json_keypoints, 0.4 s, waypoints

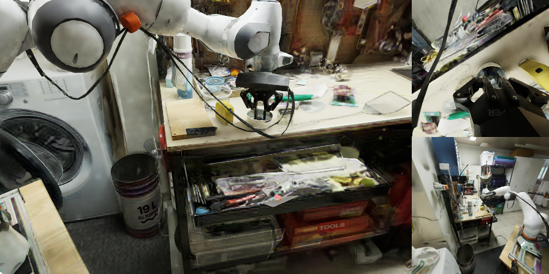R 773 -146 31, 9 -2 -100, -46 89 -6, 25. Camera 154 -569 416, 56 63 -54, 75 -66 -1
{"arm": {"points": [762.4, -143.8, 150.8, 783.6, -165.9, 32.5, 762.9, -125.5, 30.0]}}

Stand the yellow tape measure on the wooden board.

{"arm": {"points": [756.6, -134.4, 212.3, 778.1, -156.1, 94.0, 755.3, -116.4, 91.5]}}
